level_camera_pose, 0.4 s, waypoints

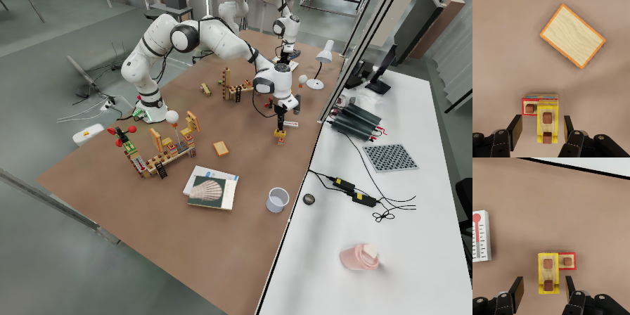R 305 749 799, 24 97 -2, -19 3 -98, 55. L 398 755 1427, 0 100 2, -77 2 -64, 54. Camera 860, 5 80 60, 100 -6 0
R576687450524597498481503402055 L599689607500600502423502436054

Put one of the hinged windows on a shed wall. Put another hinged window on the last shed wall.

R579689449526597495480500402055 L598688607499600500422500437054
